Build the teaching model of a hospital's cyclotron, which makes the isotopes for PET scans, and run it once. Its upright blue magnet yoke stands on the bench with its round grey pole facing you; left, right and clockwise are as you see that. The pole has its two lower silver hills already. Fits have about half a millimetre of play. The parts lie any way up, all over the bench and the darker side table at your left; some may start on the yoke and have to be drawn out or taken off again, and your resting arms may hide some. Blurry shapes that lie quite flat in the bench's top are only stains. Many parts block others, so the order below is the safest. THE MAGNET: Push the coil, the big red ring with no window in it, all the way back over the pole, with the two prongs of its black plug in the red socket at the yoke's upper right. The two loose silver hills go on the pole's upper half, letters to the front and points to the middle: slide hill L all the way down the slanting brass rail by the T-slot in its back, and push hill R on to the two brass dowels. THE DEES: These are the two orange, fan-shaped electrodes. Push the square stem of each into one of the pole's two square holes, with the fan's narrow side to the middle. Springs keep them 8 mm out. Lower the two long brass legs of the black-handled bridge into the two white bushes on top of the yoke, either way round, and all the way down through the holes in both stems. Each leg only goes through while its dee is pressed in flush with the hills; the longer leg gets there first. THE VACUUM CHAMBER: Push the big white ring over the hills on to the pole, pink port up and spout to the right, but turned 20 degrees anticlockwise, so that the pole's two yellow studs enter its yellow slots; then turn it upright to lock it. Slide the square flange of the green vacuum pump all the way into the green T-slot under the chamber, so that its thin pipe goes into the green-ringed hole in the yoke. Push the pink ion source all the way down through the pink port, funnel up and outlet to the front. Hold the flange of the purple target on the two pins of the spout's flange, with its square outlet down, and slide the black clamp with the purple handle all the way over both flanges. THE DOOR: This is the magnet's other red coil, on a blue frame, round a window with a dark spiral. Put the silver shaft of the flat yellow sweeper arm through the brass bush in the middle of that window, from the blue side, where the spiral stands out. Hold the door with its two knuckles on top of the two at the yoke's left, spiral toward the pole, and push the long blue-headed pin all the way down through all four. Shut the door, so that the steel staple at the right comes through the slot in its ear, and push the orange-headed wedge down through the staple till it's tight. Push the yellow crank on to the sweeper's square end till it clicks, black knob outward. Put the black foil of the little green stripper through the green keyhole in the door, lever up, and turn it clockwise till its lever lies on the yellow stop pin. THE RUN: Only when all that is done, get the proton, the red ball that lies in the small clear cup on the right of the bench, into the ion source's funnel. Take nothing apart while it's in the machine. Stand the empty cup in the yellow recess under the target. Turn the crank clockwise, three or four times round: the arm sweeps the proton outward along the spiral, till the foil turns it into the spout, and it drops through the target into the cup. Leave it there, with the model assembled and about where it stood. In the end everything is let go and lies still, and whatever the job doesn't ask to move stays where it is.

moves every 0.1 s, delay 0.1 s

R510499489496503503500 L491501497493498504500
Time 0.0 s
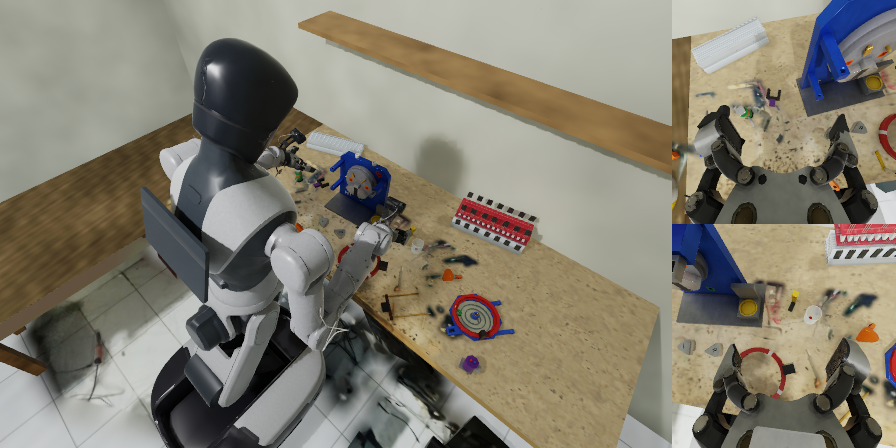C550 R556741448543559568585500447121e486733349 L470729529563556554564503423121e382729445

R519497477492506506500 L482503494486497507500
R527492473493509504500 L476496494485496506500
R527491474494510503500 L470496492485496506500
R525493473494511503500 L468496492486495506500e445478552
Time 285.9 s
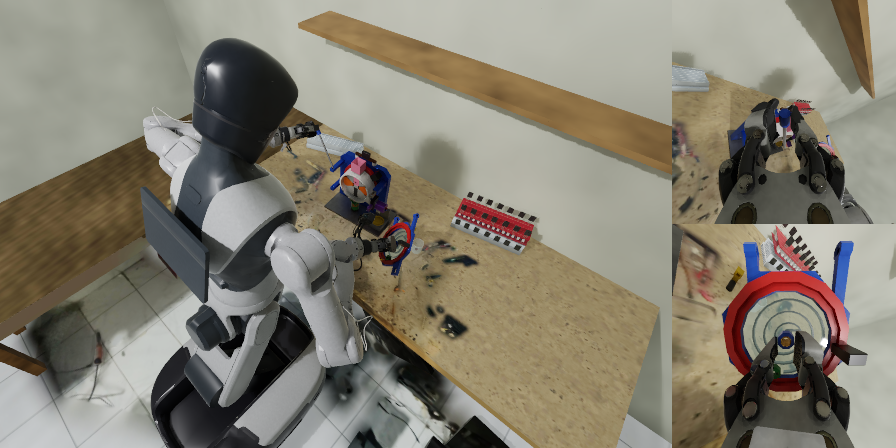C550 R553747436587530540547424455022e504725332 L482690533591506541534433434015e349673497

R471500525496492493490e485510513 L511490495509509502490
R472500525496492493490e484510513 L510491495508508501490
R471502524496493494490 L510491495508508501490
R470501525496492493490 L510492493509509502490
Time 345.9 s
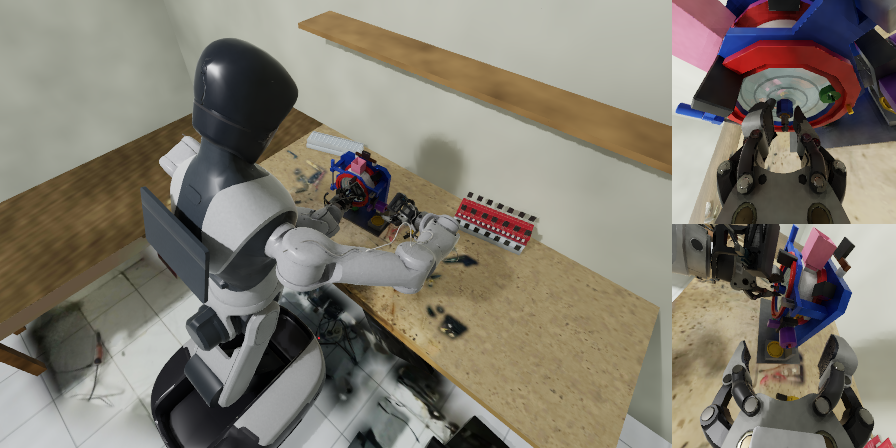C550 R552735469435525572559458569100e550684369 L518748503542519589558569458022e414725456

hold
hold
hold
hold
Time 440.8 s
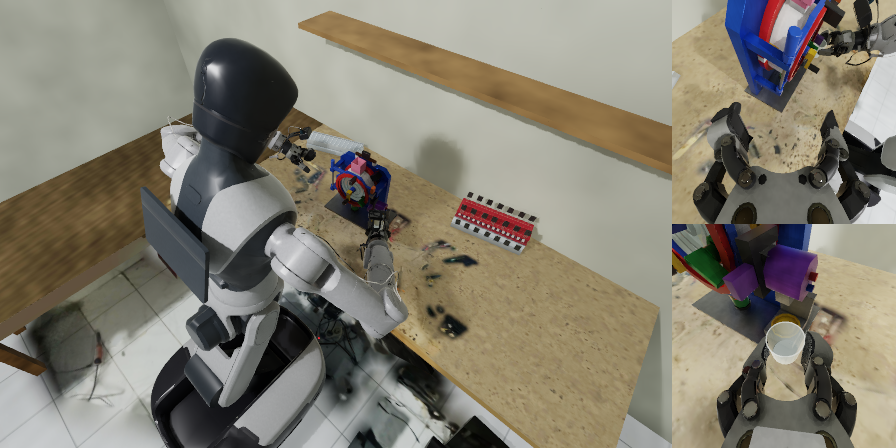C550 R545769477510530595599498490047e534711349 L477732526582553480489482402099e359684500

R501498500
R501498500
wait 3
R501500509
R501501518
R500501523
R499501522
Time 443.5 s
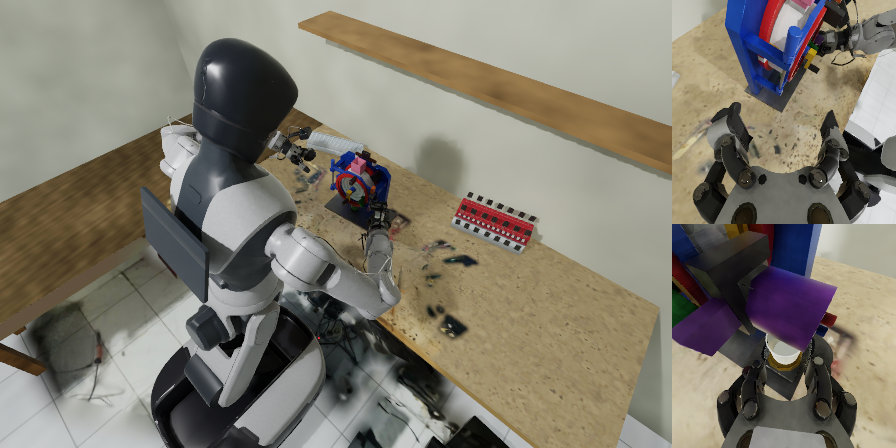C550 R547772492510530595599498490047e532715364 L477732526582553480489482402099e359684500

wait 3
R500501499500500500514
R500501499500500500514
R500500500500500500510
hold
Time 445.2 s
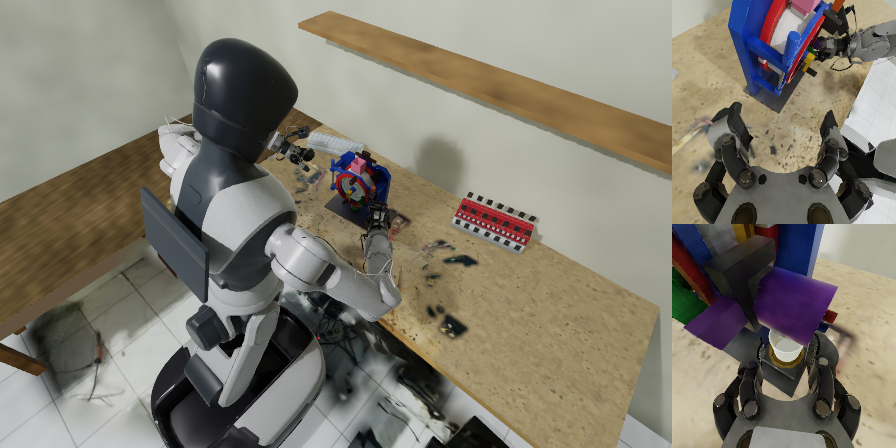C550 R546771490510529595599498490060e532715362 L476730526584551481492478403098e357683500

R498493467 L491500476490486495488
R499493468 L496506472491486495482
R501493468 L499509473492485494488
R511496470500501500508 L502512471492486493488
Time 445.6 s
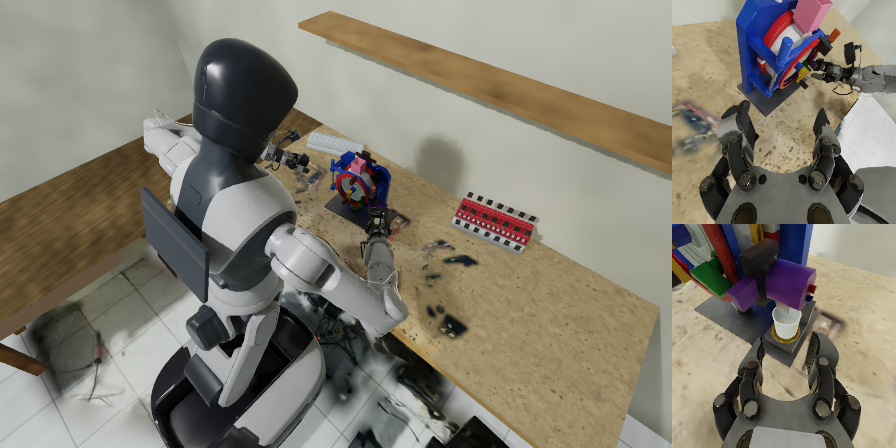C550 R545767477510529595600498490060e535710349 L473728517591541497514464408077e347675495

R519499473500501500508 L504515472492485494493
R522500473499501500507 L508516472493485493485
R521499473 L511517470494485492488
R513500483 L513519471494484492488
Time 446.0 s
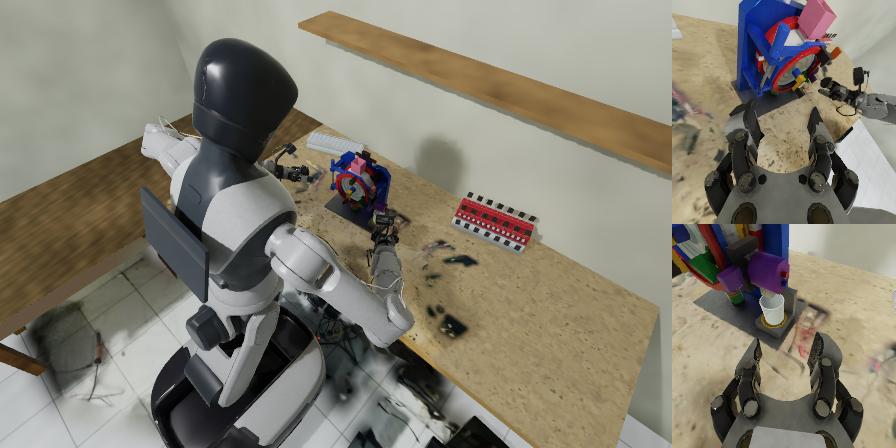C550 R552765467510529595599499490068e536706341 L475733508594531517530454417061e347681492

R505501493 L514519471494484492493
R499501498 L516519472495485491485
L518520473495484491488
L519522476496484492491
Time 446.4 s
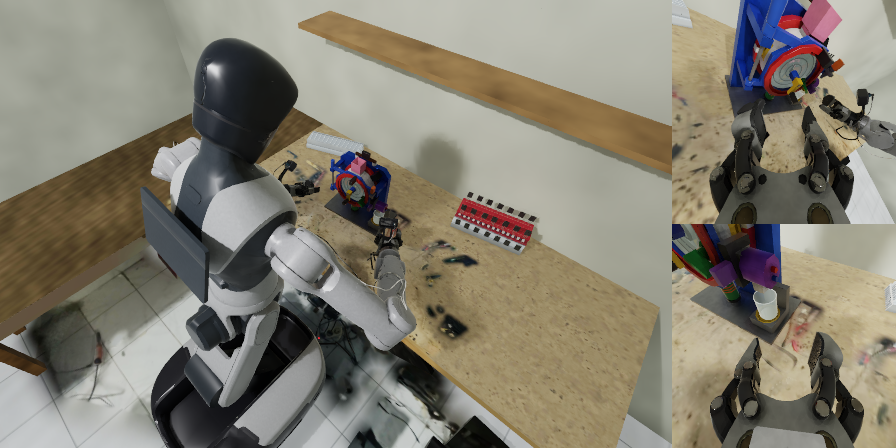C550 R554765464511529595599498489069e537704339 L482741498590520538543445428045e352700483

L521521476496484492500
L523521479497484492500
L524520480498484491500
L514513487498491495500
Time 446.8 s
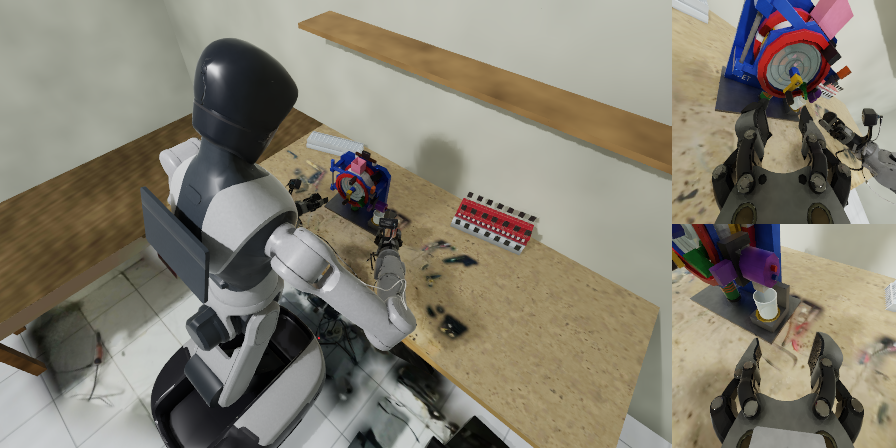C550 R554765464511529595599498489069e537704339 L490748490580511559551437442039e365719467

L513512490498492497500
L515510494500490496500
L518510491500491495500
L511507495500494497500
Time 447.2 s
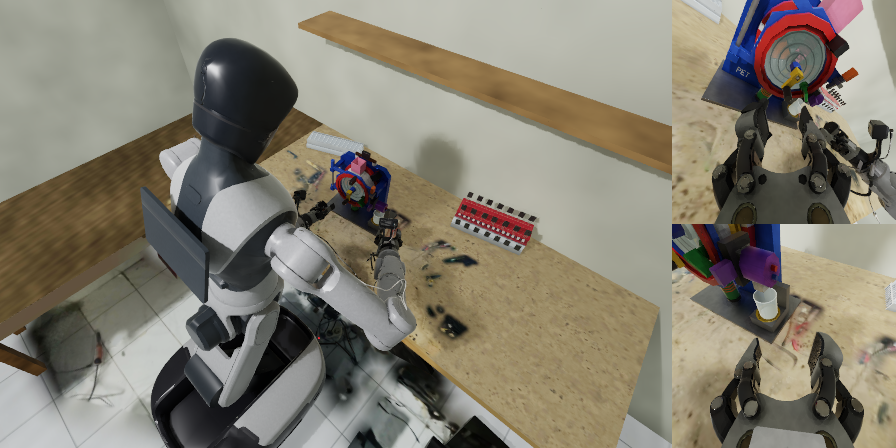C550 R554765464511529595599498489069e537704339 L496753486572506569554432450039e376727455

L510504499500495498500
L510502503501494497500
L510502503501495497500
L508502502501496498500
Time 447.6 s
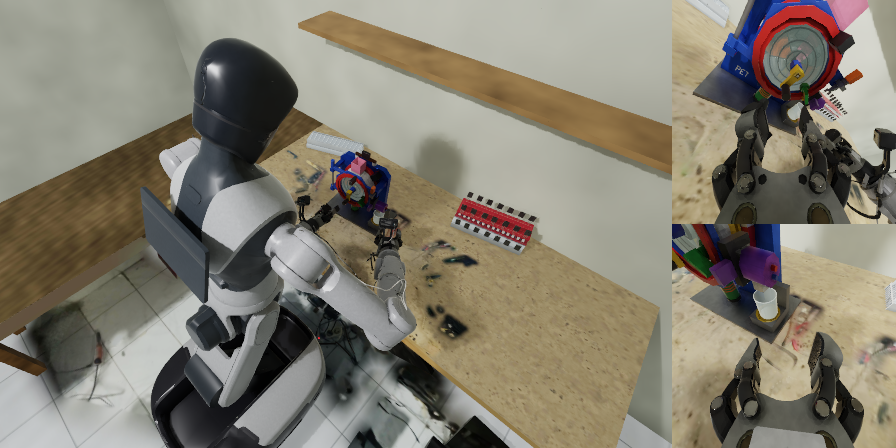C550 R554765464511529595599498489069e537704339 L501755485566503575555430454039e385729449

L507501502501496499500
L507501502501496498500
L507501502501496498500
L507501502501496499500
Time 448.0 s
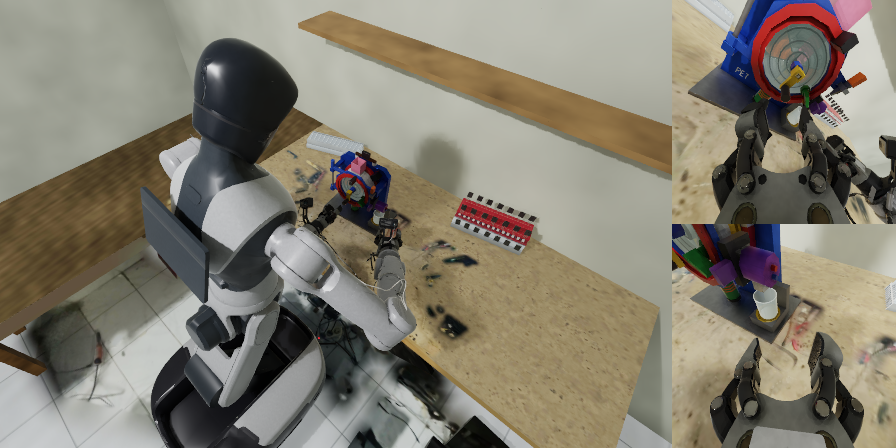C550 R554765464511529595599498489069e537704339 L503756486562501579556430457039e390730446

L504500501
L502499501
hold
hold
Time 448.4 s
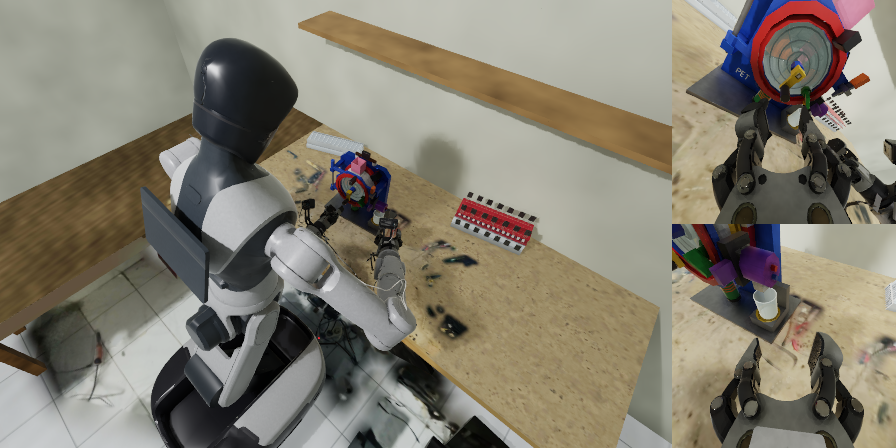C550 R554765464511529595599498489069e537704339 L505756486560500580557430458039e394730445

hold
L506499507
L511499514501499500500
L508499511
L507500509
L507501509
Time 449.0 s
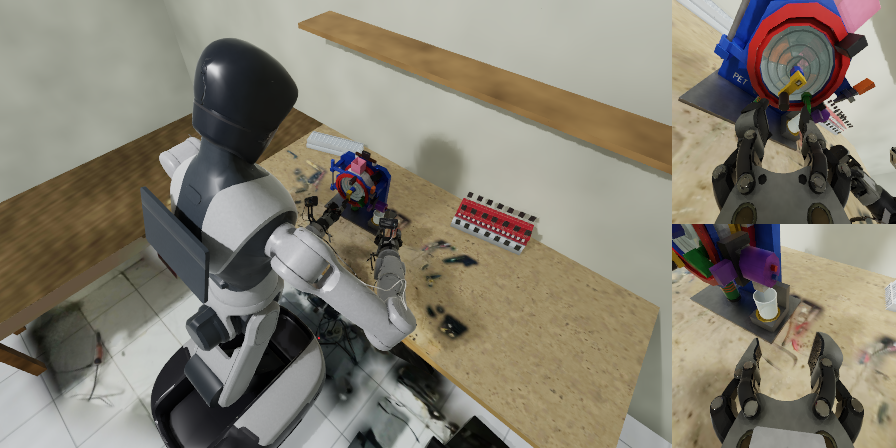C550 R554765464511529595599498489069e537704339 L508756490559499581557430457039e397730446

L507499511
L504500506
L504500505
L505500505
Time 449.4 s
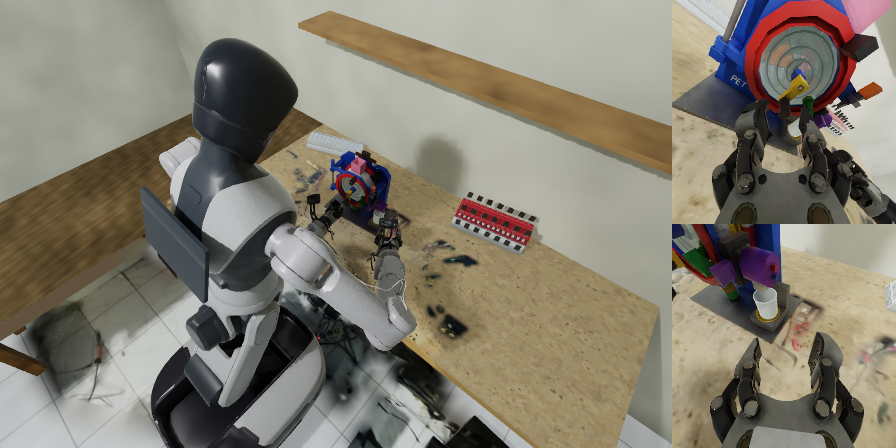C550 R554765464511529595599498489069e537704339 L510756493559499581557430457039e399730448

L505499506
L504500506
L504501506
L504500505
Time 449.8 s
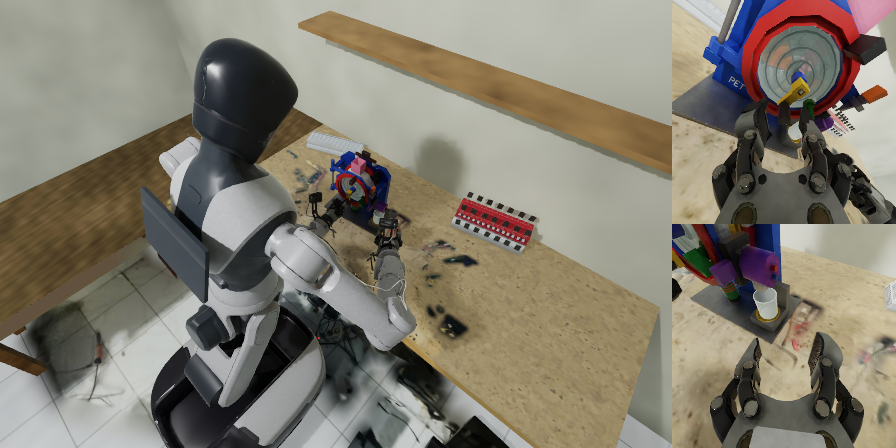C550 R554765464511529595599498489069e537704339 L511756495559499581557430457039e401729449

L502500503500500500494
L501500501500500500494
L500501500500500500488
L500500500500500500488
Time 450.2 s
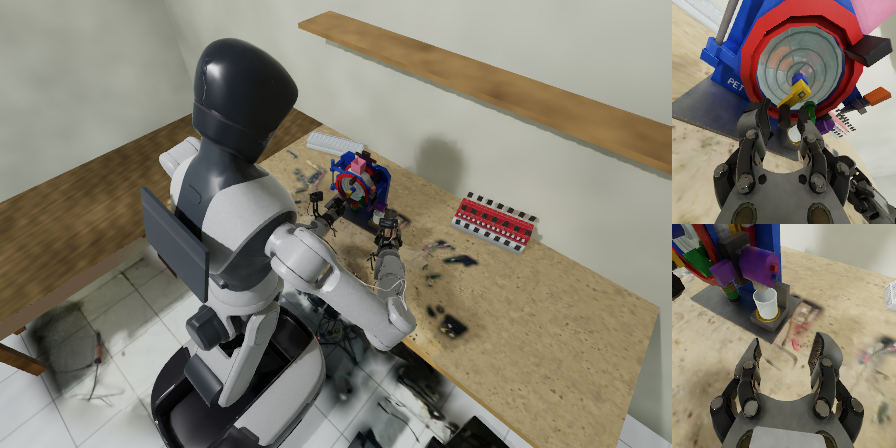C550 R554765464511529595599498489069e537704339 L512756496559499581557430457032e401729449

L500500500500500500488
L500500500500500500488
L500500500500500500488
L500500500500500500490
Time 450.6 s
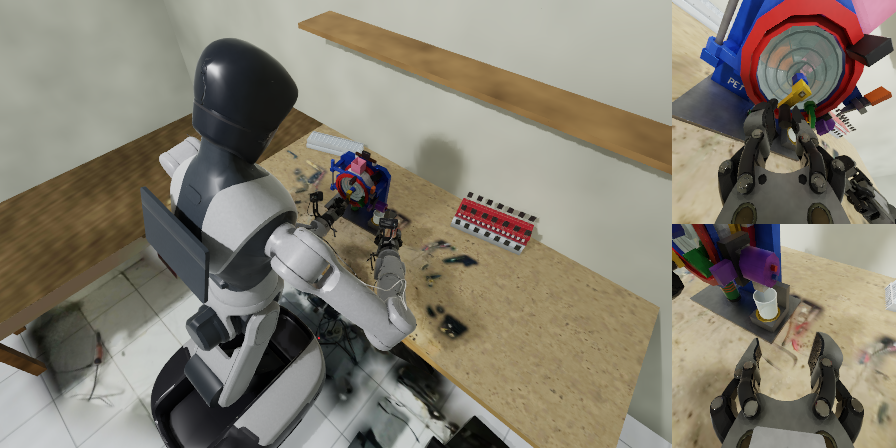C550 R554765464511529595599498489069e537704339 L512756496559499581557430457017e402729449

L500500500500500500491
L500500500500500500494
L500500500500500500504
hold
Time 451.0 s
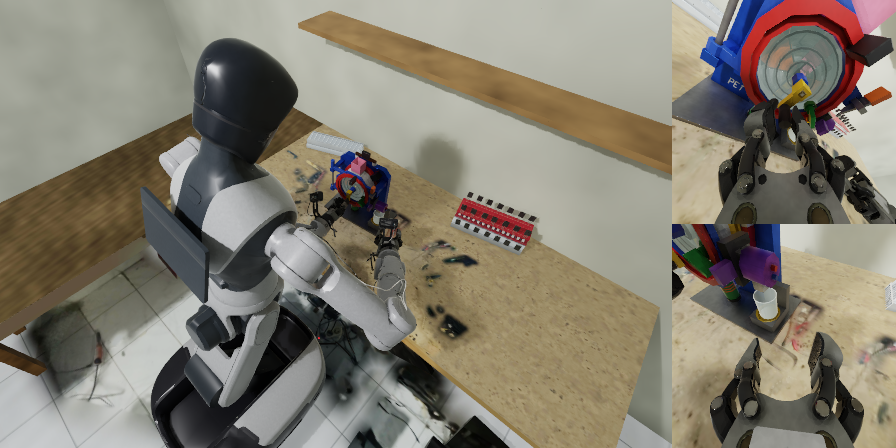C550 R554765464511529595599498489069e537704339 L512756496559499581557430457016e401729449

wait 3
L494498505
L488496510
L485491512
L486486511
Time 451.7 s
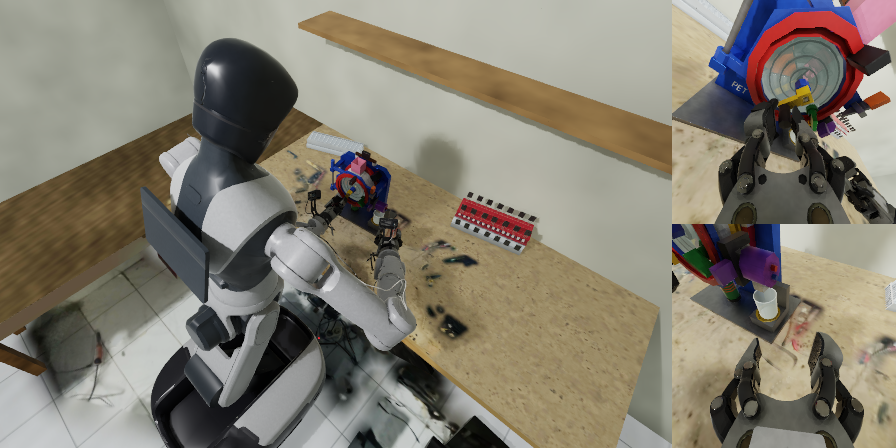C550 R554765464511529595599498489069e537704339 L509755498559499581557430457016e398729450

L490482508
L494480506
L499479502
L503478499
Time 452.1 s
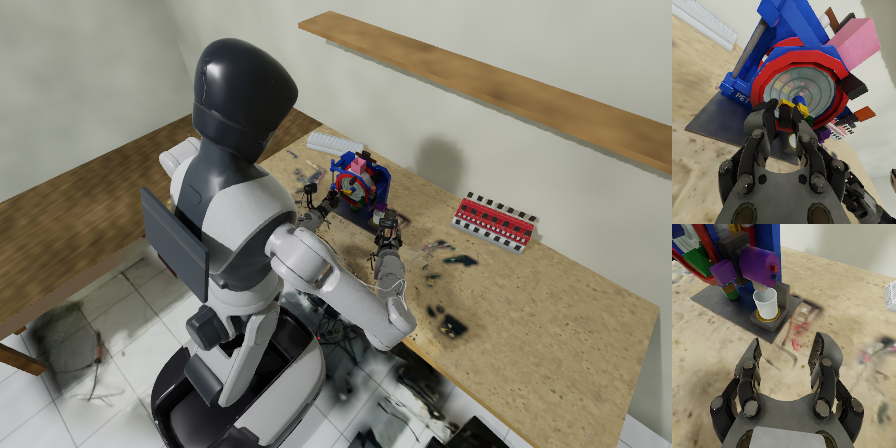C550 R554765464511529595599498489069e537704339 L506748501559499581558431457016e393729452

L508480495
L511483492
L515487490
L517492488
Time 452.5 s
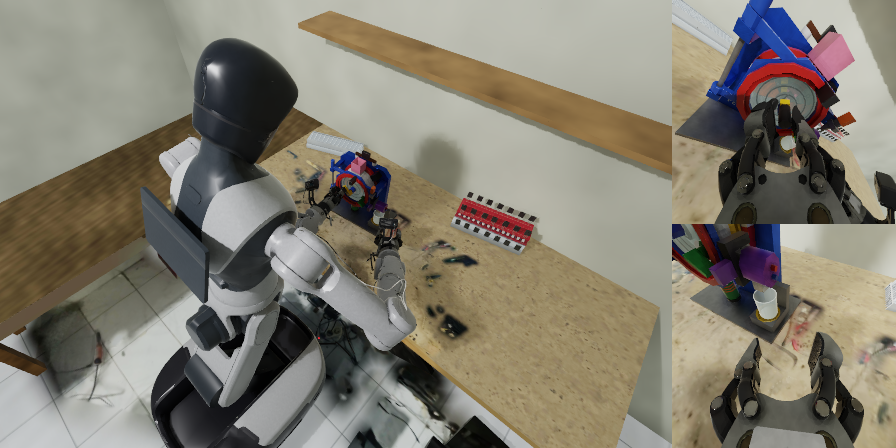C550 R554765464511529595599498489069e537704339 L509741498559499581558430457016e395729452

L517499488
L516503489
L514509490
L513513491
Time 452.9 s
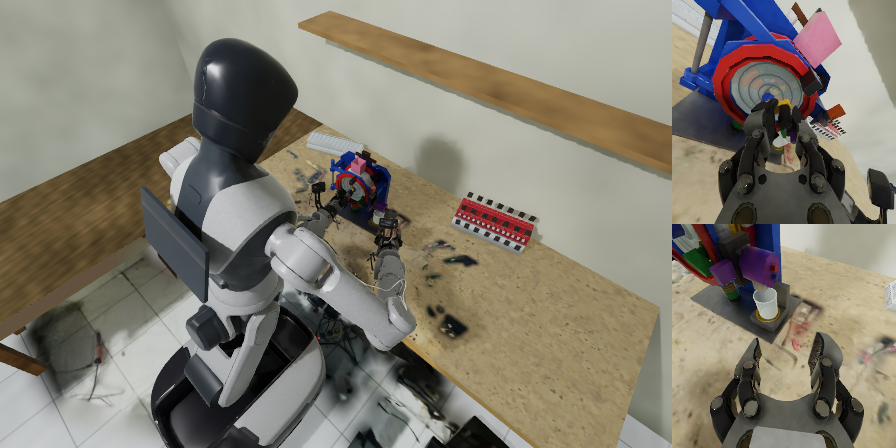C550 R554765464511529595599498489069e537704339 L516741494559499581557430457016e401729449

L509517494
L506518497
L501519501
L497519503
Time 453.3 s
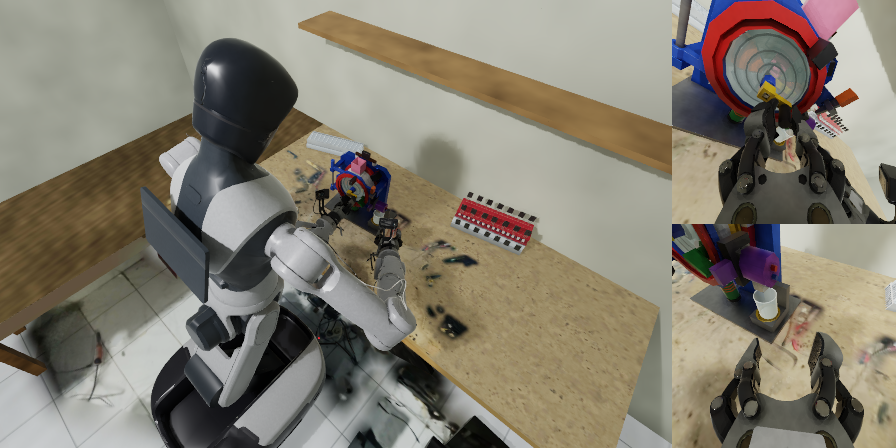C550 R554765464511529595599498489069e537704339 L519748491559499581557430457016e405729447

L493518507
L489516509
L485512512
L483508513
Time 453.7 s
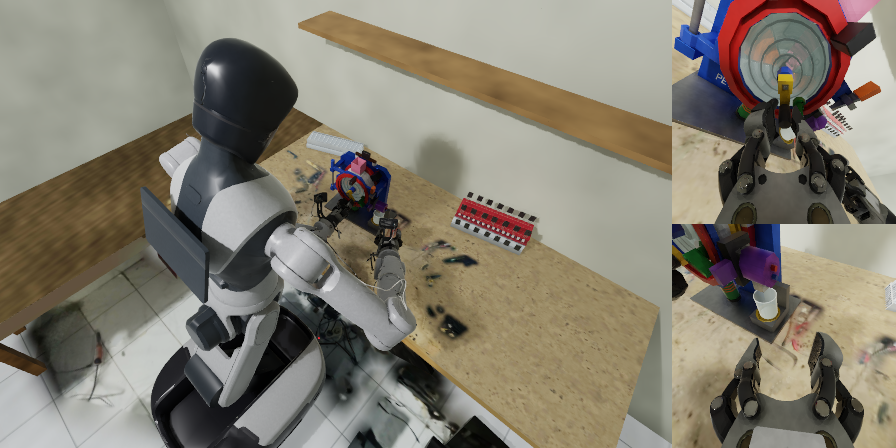C550 R554765464511529595599498489069e537704339 L516754494559499581557430457016e405729447

L483501513
L483496513
L484490512
L487486511
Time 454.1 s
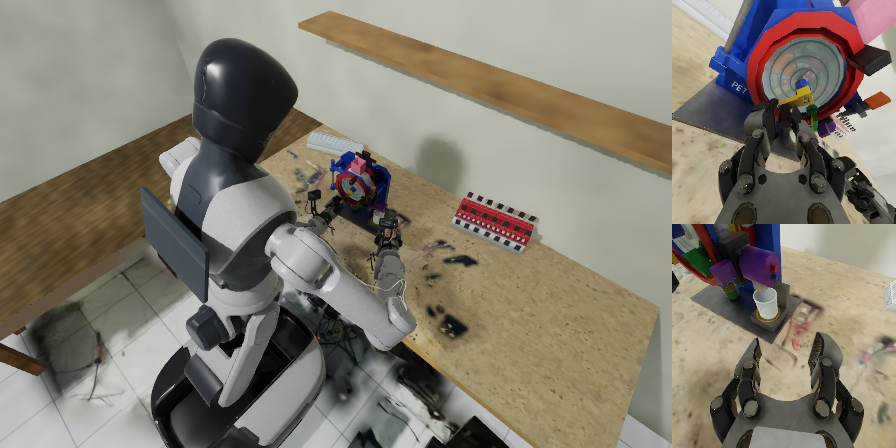C550 R554765464511529595599498489069e537704339 L509755498559499581557430457016e398729450

L491482508
L494480505
L499478502
L503478499
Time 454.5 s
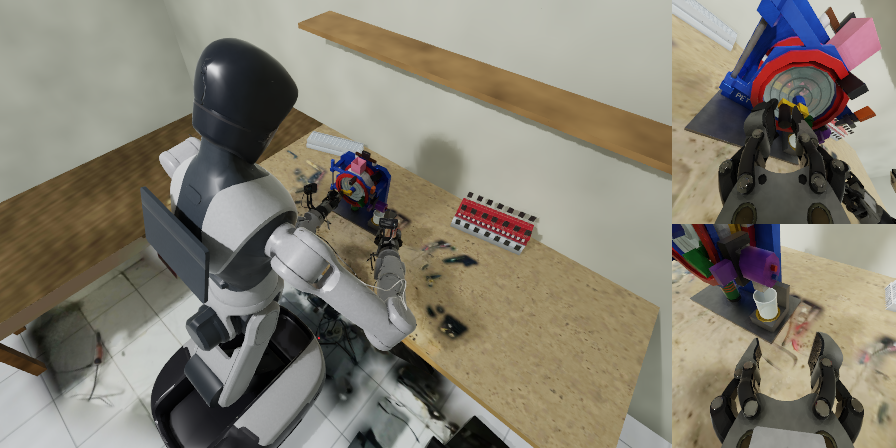C550 R554765464511529595599498489069e537704339 L506748501559499581558430457016e393729451

L508480495
L511483493
L511488493
L509494495
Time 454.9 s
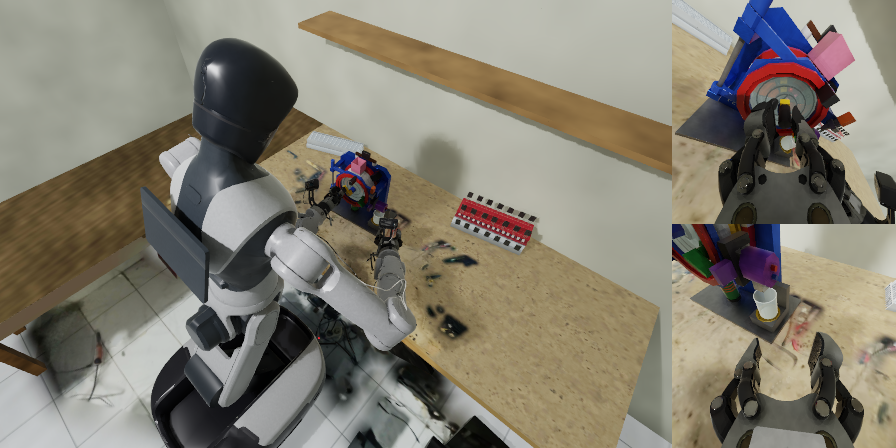C550 R554765464511529595599498489069e537704339 L509741499559499581558430457016e394729451

L506497496
L506498497
L506498497
L505498497
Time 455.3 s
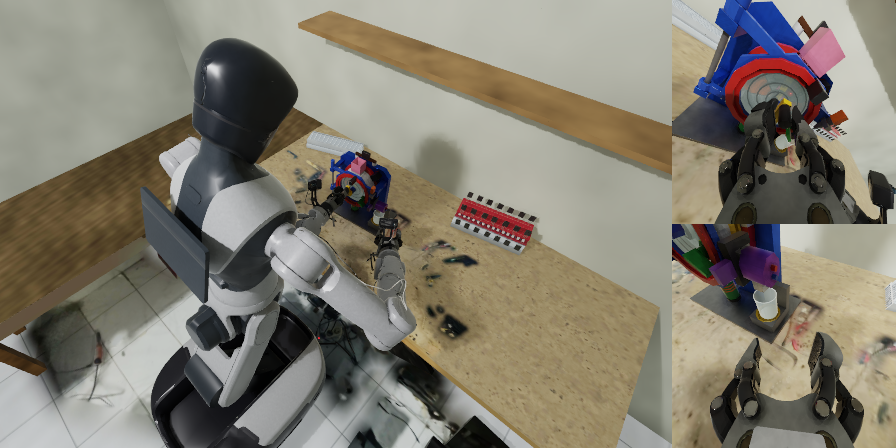C550 R554765464511529595599498489069e537704339 L512740497559499581557430457016e396729450

L502498499
hold
hold
hold
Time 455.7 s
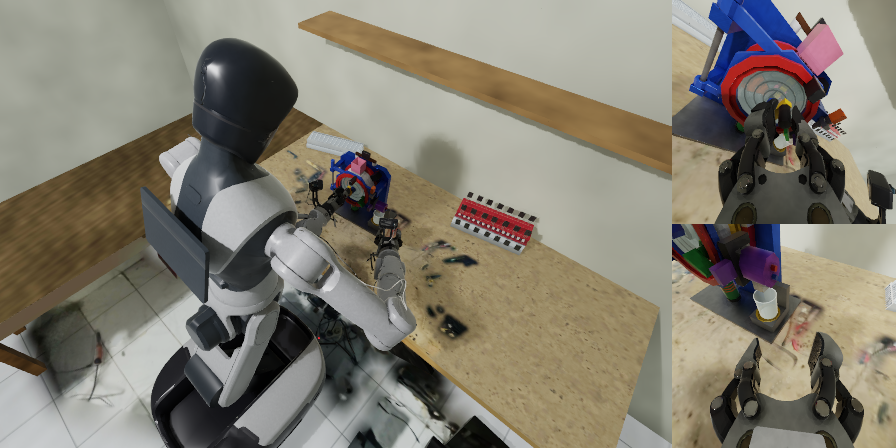C550 R554765464511529595599498489069e537704339 L513740496559499581557430457016e397729450

hold
hold
L507502496
L514504491
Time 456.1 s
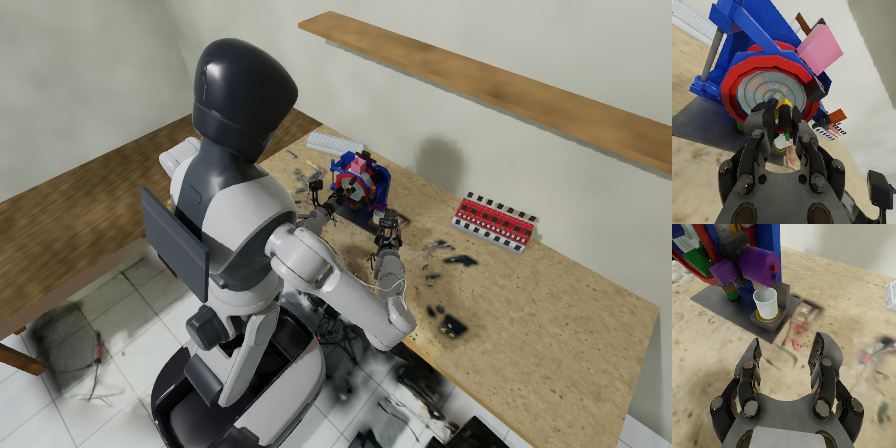C550 R554765464511529595599498489069e537704339 L513740496559499581558430457016e398729449

L515509489
L513513491
L509517494
L506520496
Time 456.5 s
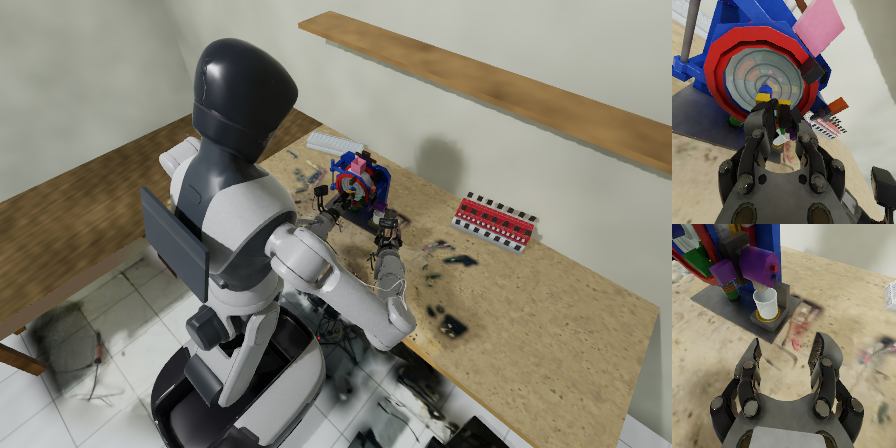C550 R554765464511529595599498489069e537704339 L518744492559499581557430457016e404729447

L501521500
L497521503
L492519506
L489517509
